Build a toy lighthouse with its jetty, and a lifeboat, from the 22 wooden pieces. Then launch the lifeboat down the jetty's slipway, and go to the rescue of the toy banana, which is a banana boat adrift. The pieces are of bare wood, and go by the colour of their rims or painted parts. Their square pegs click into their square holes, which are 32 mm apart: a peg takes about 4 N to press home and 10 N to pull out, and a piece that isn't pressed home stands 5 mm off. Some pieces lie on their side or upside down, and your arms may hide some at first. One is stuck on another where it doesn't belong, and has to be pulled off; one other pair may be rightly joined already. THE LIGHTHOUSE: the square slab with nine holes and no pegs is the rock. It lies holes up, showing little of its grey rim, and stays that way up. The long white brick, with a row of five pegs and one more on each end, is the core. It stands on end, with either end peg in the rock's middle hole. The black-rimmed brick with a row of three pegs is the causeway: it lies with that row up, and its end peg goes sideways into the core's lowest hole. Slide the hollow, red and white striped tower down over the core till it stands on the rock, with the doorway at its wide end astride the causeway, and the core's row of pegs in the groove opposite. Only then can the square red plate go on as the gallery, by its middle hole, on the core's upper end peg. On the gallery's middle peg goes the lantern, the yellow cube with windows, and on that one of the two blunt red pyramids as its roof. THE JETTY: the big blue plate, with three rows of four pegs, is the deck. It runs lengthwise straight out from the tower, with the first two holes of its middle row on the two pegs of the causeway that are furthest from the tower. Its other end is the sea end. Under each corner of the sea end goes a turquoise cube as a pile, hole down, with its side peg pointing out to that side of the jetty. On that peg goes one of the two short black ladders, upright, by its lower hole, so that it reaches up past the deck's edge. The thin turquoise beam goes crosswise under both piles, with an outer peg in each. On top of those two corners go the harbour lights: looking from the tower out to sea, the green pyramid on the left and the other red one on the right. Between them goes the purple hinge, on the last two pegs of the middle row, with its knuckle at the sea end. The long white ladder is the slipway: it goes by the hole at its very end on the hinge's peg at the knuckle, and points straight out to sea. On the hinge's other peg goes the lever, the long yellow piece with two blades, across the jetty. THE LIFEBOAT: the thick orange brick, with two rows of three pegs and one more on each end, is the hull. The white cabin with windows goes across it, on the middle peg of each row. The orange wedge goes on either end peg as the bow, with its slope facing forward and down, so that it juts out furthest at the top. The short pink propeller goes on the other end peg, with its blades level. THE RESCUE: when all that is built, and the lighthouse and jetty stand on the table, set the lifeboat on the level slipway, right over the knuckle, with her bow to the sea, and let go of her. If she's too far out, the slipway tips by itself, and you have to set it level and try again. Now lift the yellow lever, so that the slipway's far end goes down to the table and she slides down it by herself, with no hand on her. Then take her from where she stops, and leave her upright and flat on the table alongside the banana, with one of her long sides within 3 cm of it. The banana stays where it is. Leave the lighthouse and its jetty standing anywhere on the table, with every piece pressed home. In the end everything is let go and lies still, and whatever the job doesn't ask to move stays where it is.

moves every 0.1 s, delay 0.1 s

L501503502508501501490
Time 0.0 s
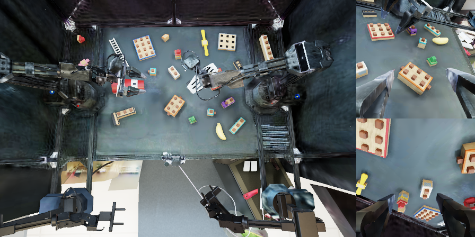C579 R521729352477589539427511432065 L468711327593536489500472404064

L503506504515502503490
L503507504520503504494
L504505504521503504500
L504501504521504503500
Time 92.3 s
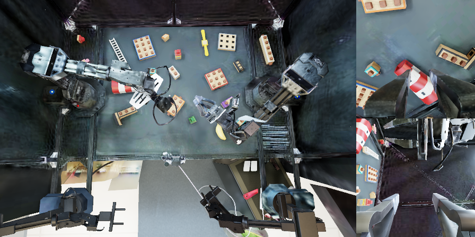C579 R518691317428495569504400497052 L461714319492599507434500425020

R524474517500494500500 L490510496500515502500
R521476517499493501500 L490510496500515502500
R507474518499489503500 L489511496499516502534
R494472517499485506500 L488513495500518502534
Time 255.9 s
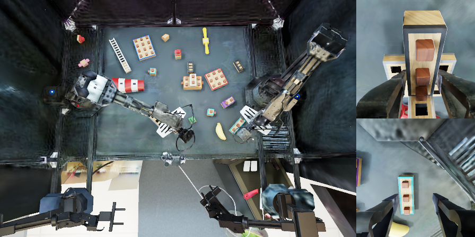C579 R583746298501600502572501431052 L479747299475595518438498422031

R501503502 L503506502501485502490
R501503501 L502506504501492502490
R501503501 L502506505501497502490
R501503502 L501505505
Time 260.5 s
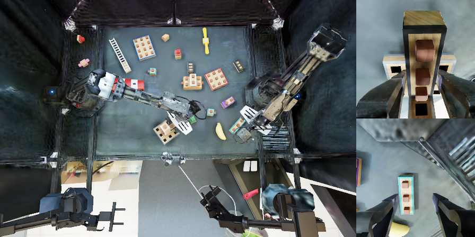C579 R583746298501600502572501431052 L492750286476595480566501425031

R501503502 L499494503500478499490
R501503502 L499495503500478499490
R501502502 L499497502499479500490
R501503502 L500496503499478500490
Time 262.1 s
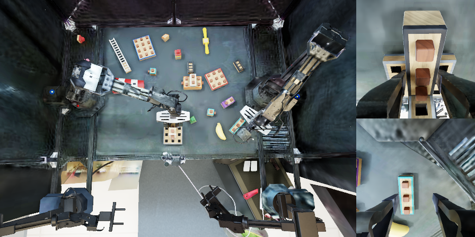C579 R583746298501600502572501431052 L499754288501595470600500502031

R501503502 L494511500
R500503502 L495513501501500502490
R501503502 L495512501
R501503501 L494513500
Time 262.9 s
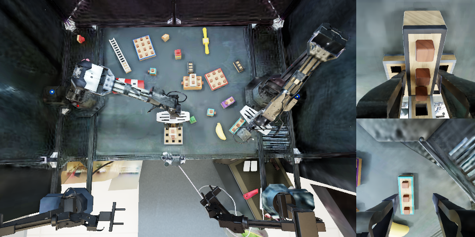C579 R583746298501600502572501431052 L499756288502595470600499503031

R502503502 L493512500501501503490
R501503501 L492512501501501503490
R501503502 L493512501501501503490
R501503502 L492513502501501504490
R500502501 L493513500501501503490
R501503502 L492512501501501503490
R501503502 L493512501501501503490
R501503503 L492512500501501503490
R501503502 L492512502501501503490
R501503502 L492512501501500503490
R501503501 L493512501501501503490
R501503502 L493511501501501503490
R500503502 L492512500501501503490
R501503502 L492512501501501504490
R501503502 L492513502501500504490
R501503502 L492512501501501503490
R501502501 L493510501501501503490
R502503502 L493511501501501503490
R501503502 L492512500501501503490
R501503502 L493511501501501503490
R501503502 L492512501501501503490
R489512499499501499500 L492512501501501503518
R481520498 L493512501501501503518
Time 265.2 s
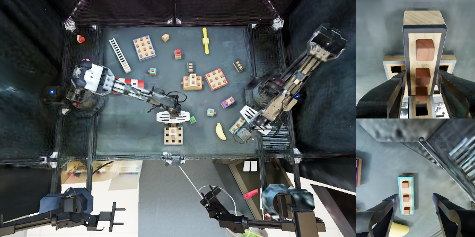C579 R582746298501600502573501432052 L499757288502595470600499503035

R476523498498502498500 L492512501501501504513
R484516499 L493510501501501503500
R490515500 L493511501501501503500
R494516502 L493511501501500503500
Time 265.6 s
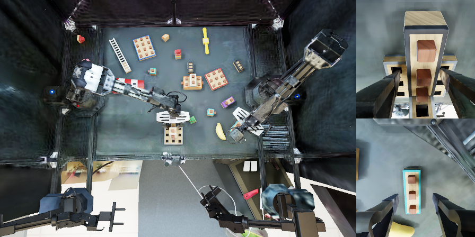C579 R576752297501600500573499431052 L499757288502595470600499503047

R496517503 L493512501501501503500
R499517505 L493510501501501503500
R500513504 L493510501501501503500
R500512504 L493510501501501503500
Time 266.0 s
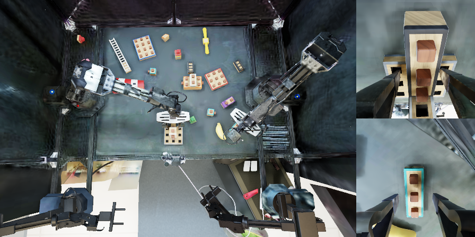C579 R575756297501600499573499431052 L499757288502595469600499503047

R501512505502501499500 L492512501501501503500
R502513505 L493510501501501503500
R502513505 L493511501501501503500
R501511504 L493510501501501503500
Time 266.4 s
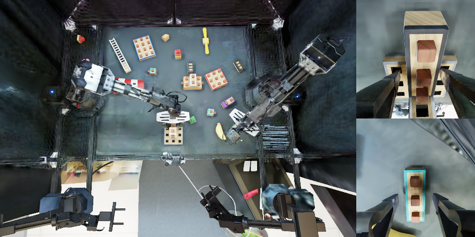C579 R574759297501600499573499432052 L499757288502595469600499503047

R502508504 L492511501501501503500
R501505504 L494510501501501503500
R502505505502501499466 L493510501501501503500
R502504505502501499466 L493510501501501503500
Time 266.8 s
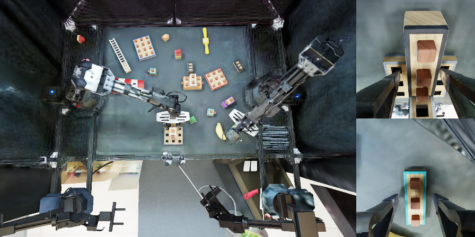C579 R574760297501600499573499432041 L499757288502595469600499503047

R502504504502501499479 L493511501501501503500
R502504504502501498489 L493511501501501503500
R502504504502502498489 L493509501501501503500
R502504503501502498489 L493510501501501503500
R502504504 L492511501501501503500
R502504504 L493511501501500504500
R501503504 L492511500501501503500
R502504504 L493510500501501503500
R502503503 L493510501501500503500
R501503503 L493510501501501503500
R502503503 L493510501501501503500
R501503503 L493510501501500504500
R502503503 L494510500501501503500
R501503503 L493510501501501503500
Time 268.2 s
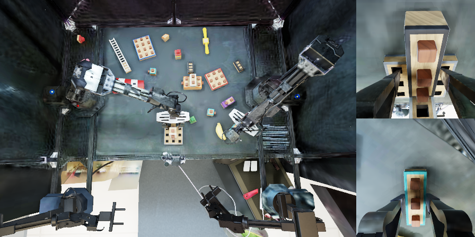C579 R574760297501600499573499432031 L498757288501595469600500503047

R501503502 L494510501501500503500
R502504504 L494510501501500503500
R502503503 L494510501501500503500
R502504503 L495509501
R501503503 L495510501
R502503503 L494510501501501503500
R502503503 L494510500
R502503504 L495508501
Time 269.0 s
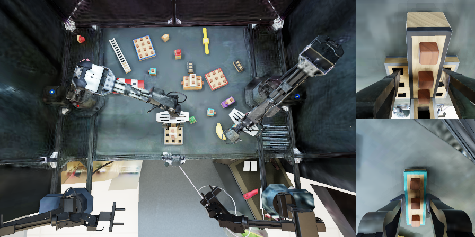C579 R574760297501600499573499432031 L498758288501595470600500503047

R502504504 L495507501
R502503503 L495507501
R502503503 L495507500
R502503504 L496507501
R502503503 L496506501
R502504504 L497506501
R503504504 L496506501
R502503503 L496507501
R502503504 L497505500
R502503503 L496507501
R501503503 L497505501
R502503503 L496506500
R502503504 L496506501
R501503503 L497506501
R502503503 L496506501
R502503503 L496506501
R502503503 L497506501
R501503503 L496506501
R503504504 L496506501
R501503503 L497506501
R502503503 L496506502
R501503504 L497506501
R501490501 L498492506501500500500
R499477499500501500490 L498479510
R485471494499504501490 L499475524502497500500
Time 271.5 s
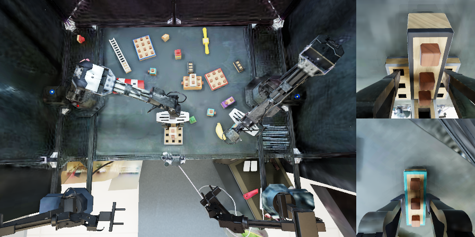C579 R575758298502600501573499432031 L497758289499595470600502502048

R471472492499507501490 L501471535502495499500
R468477493500508500490 L504475537503494498500
R465482495500508500490 L501481541503493499500
R461485496500509500490 L499485540503493499500
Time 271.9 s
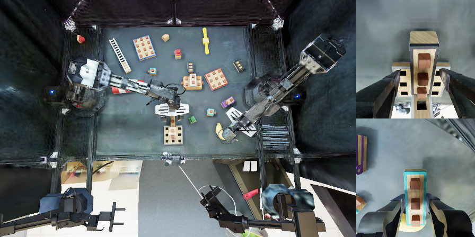C579 R566750296502600501568499426031 L498751299501596473600501507048

R458485496500510501490 L497488542503492500500
R457486499500510501490 L496489543503492500500
R456486501500509501490 L495488545503492499500
R456487504500510501490 L494489543503493500500
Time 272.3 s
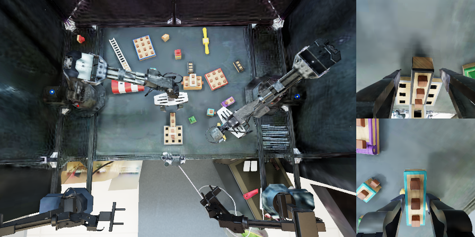C579 R553746296502600501559500419031 L497749313502597476599502515048

R456487506500509501490 L493488543503493500500
R457486509500509501490 L491489543503493500500
R457487509499509502490 L490490541503493500500
R457489512499509502490 L488490542504492500500
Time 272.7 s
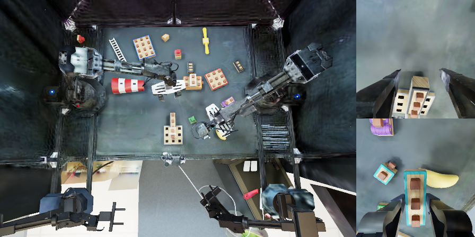C579 R540742299502600501550500414031 L494746327503598479597502523048

R457490515499510502490 L486490543504492500500
R458491516500510501490 L485490541503493500500
R458492518500509502490 L484491542503492500500
R458494520499509502490 L483491540504492501500
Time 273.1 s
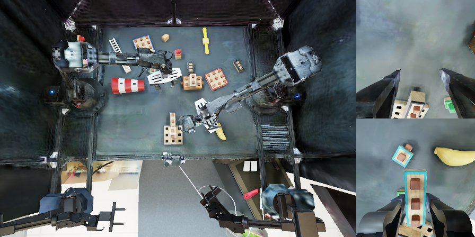C579 R526740304502600501541500409031 L490744341504598483595502532048

R460495521499509502490 L482491540504492501500
R461497524500509502490 L480492538504492501500
R462499525500509502490 L478492539504492501500
R463499526499509502490 L478492539504492501500
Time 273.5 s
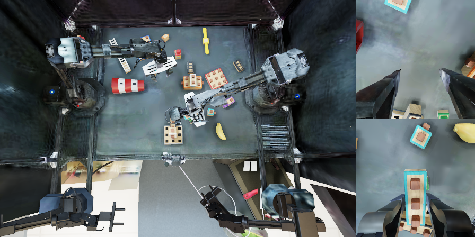C579 R514741312501600501531500405031 L484742354504599487592502540048

R465499529499509502490 L476492538503491502500
R466501531500508502490 L474492537503491502500
R468500529500508502490 L473492535503492502500
R469501531500508503490 L472493534503492502500
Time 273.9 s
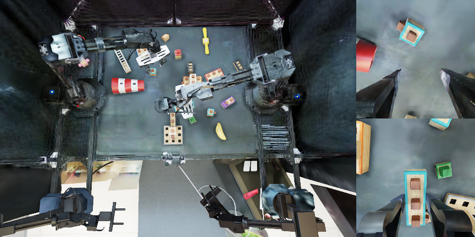C579 R504744321502600501522500402031 L477740366503600491587502549048

R470502533500509503490 L470494534504492502500
R471501535500508503490 L469495532504492503500
R473501536500508503490 L479495522503494502500
R474502537500508503490 L488498511501497501500
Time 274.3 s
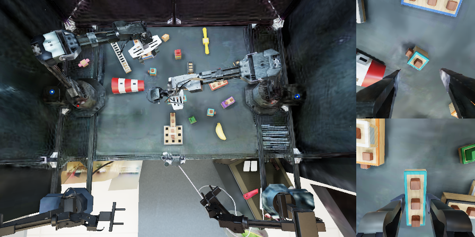C579 R495747332501600501513500401031 L468738376501600494582502557048

R476502537500508503490 L495499502
R479505534500508503490 L497499501
R483508529500506503490 L497499502
R484506523500505503490 L496498502
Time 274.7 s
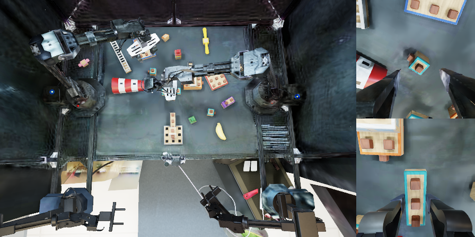C579 R490752343501600501505501400031 L468738377501600494582502557048

R487503515500503503490 L496499503
R490501508500502503490 L496500502
R493502505500501503490 L497499503
R495503503 L497499502
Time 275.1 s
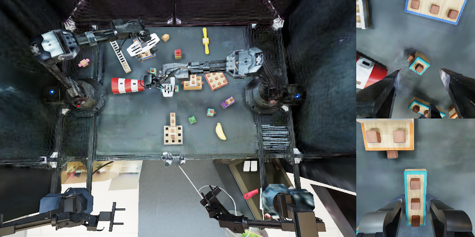C579 R488756347501600501502501400031 L468738376501600494582502557048

R496503503 L497498503
R498503502 L497499502
R499503502 L497499502
R499503503 L497499502
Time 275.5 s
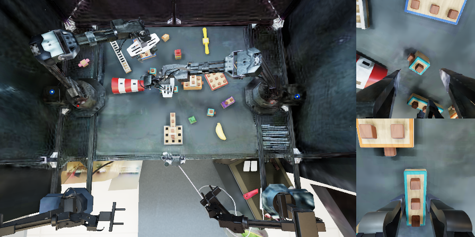C579 R487758347500600501503501400031 L468738376501600494582502557048

R498504503 L497499502
R499500503 L497500502
R499497503 L497498503
R499496503 L497500502
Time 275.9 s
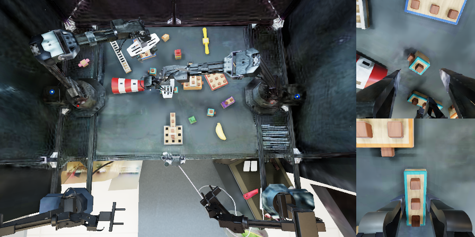C579 R487760347500600501503501400031 L468738376501600494582502557048

R499496503 L496500503
R498494502 L498498502
R499495503 L496500502
R498495503 L497499502
R498494502 L497499502
R498494502 L496498503
R498494503 L497499502
R499495503 L498498502
R498495502 L497499502
R499495503 L497500502
R498495502 L497500502
R498495503 L497500503
R499495503 L498500502
R498495502 L498499502
R498494503500501501518 L498503499500507501506
R499495503500501501518 L500505498500515501506
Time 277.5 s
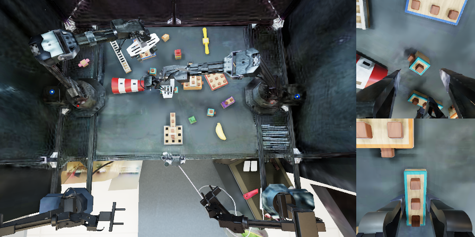C579 R487761347500600500503500400034 L468738376501600494584502555050

R497482497500500501513 L499506496500521501500
R494468492500499502500 L501505495500522501500
R500456487500498503500 L501505496500520501500
R508451484500497503500 L501506495499518501500
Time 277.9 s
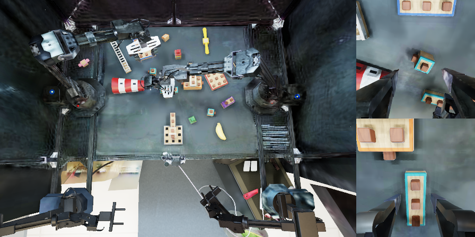C579 R489757346503600500503500400047 L467739374500600494595502532053

R510453482499497504500 L501505496500515501500
R518459483499498503500 L500506496499514501500
R524462484500497502500 L501506497500515501500
R525464484500497502500 L501506497500514501500
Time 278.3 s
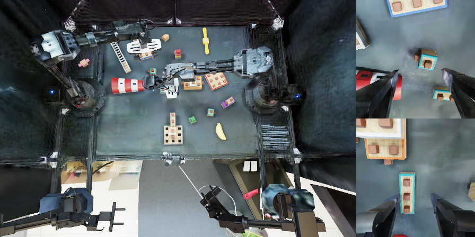C579 R495745341502600500506499400047 L467739372499600493599502514053

R527467483500497502500 L501507495499514501500
R530468483500497502500 L501507496499515501500
R530471484500496502500 L501507495499514501500
R519479489 L501507495499517501500
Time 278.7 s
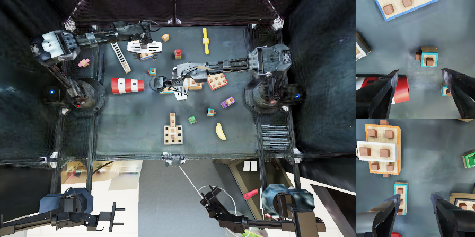C579 R505736336501600500510499401047 L467739371498600493600502497053

R509488494 L501507495499519501500
R502493498 L501508495500521501500
R501493497 L502507495500522501500
R500493498 L502507496500522501500
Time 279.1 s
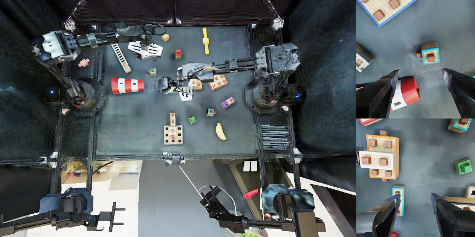C579 R507735336501600500511499401047 L466740368497600493596501472053

R500494498 L502506496500522501500
R499493498 L503507496500522501500
R500494498 L502507497500521501500
R500494497 L502507496500521501500
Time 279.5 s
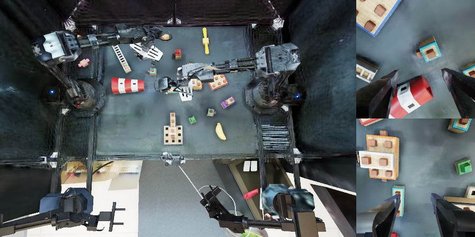C579 R507735336501600500511499401047 L465740367495600493585501448053

R500493498 L502506496500521500500
R500494498 L502507496500522500500
R500493498 L502507497500522500500
R500492498 L502507496500522501500
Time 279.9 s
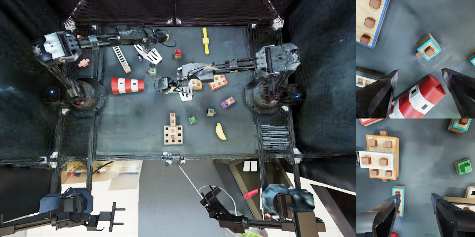C579 R507735336501600500511499401047 L464741366494600495568500427053

R500494497 L503507495499521501500
R499492498 L502507495500521501500
R499494497 L503506496500521501500
R500494497 L503506495500522501500
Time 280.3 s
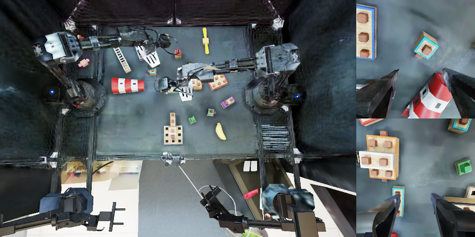C579 R507735336501600500511499401047 L463742365493600496546500411053

R499493497 L503506496500522500500
R499493497 L504506496500521500500
R499493498 L503506496500521500500
R500493498 L503507495500521501500
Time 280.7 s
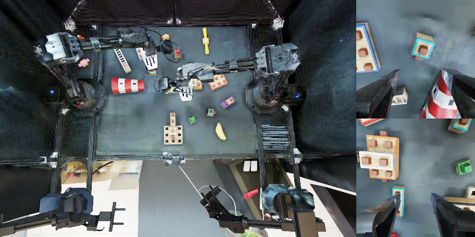C579 R507735336501600500511499401047 L462742365493600498521499402053

R500493498 L503507495500522501500
R500494498 L503510496500516501500
R500493498 L501513497500510501500
R500494497 L501515498499506501500
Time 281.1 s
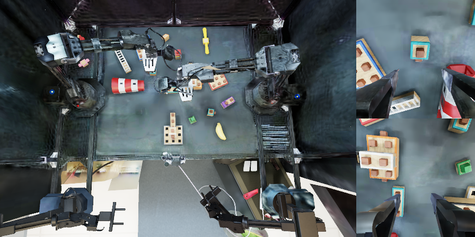C579 R507734336501600500511499401047 L462744365492600499501499400053

R499494497 L501514497499505501500
R501498498 L501513498500505501500
R500498498 L501514497500505501500
R500498499 L500512497499504501500
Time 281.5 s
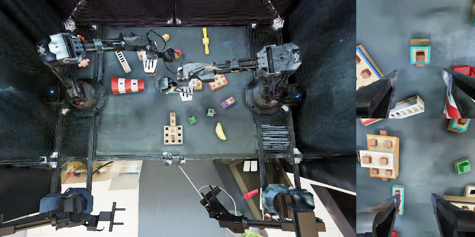C579 R507734335500600500511500401047 L462747365492600500496499400053

R500498499 L500508497
R500499498 L500506498
R499498499 L500505498
L501505498
